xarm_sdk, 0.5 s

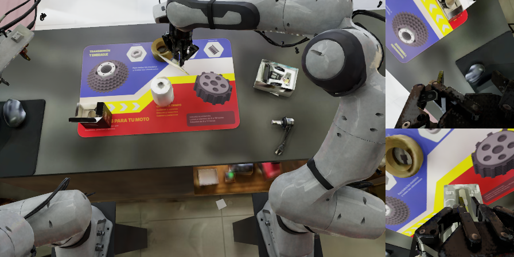R 524 -8 135, -31 11 -94, -60 -79 11, 20. L 427 455 283, 1 0 -100, -84 54 -1, 88. Camera -49 -32 1054, 33 -1 -94, -6 -100 -1
right.set_servo_cartesian([524.2, -8.2, 135.0, 173.5, 18.1, -39.1])
right.set_gripper_position(192)
left.set_servo_cartesian([426.5, 454.7, 283.4, -179.7, 0.4, -122.4])
left.set_gripper_position(850)

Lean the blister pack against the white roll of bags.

right.set_servo_cartesian([530.5, 32.5, 122.1, 177.0, 19.5, -16.9])
right.set_gripper_position(0)
left.set_servo_cartesian([426.5, 454.9, 283.5, -179.7, 0.5, -122.5])
